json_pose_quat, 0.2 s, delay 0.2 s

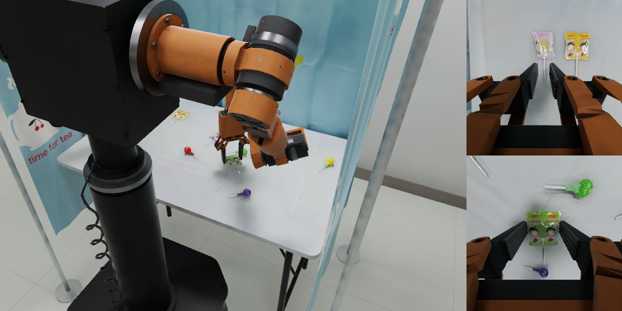R 411 -118 46, 0 -1 -100, 71 -70 0, 53. L 564 302 59, 38 0 -93, 0 -100 0, 19. Camera -544 -562 902, 71 33 -63, 43 -90 1
{"right": {"position": [0.411, -0.118, 0.046], "rotation": [0.004, 0.923, 0.385, -0.003], "gripper": 0.053}, "left": {"position": [0.564, 0.302, 0.059], "rotation": [0.002, -0.981, 0.001, -0.193], "gripper": 0.019}}

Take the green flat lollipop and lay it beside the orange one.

{"right": {"position": [0.424, -0.097, 0.066], "rotation": [0.004, 0.981, 0.192, -0.011], "gripper": 0.041}, "left": {"position": [0.520, 0.222, 0.087], "rotation": [-0.023, -0.973, 0.126, -0.191], "gripper": 0.034}}
